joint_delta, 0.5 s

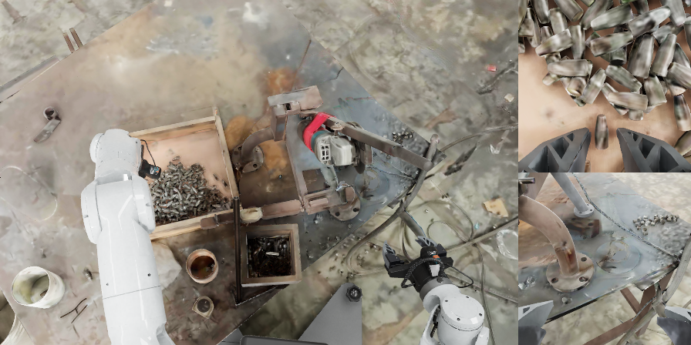R joints -119 -80 125 -135 -1 49 49, 350 -297 166, 77 25 -59, 28 -96 -4, 79. L joints -11 -72 102 -56 -77 -23 -33, 492 407 24, 9 -1 -100, -99 7 -9, 19. Camera 64 46 1267, 37 2 -93, 11 -99 2

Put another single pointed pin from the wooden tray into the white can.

L500500500500497502500482
